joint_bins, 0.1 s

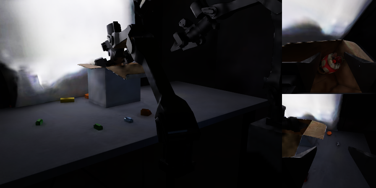R joints -1 92 77 -25 -8 -7, 464 -235 229, 77 13 -62, 16 -99 0, 86. L joints -20 146 133 -19 12 -14, 637 -22 152, 72 -48 -51, -36 -88 31, 63. Camera -427 708 330, 75 -62 -23, -63 -77 0

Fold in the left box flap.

128 128 128 128 128 128 254 128 127 128 128 127 127 187
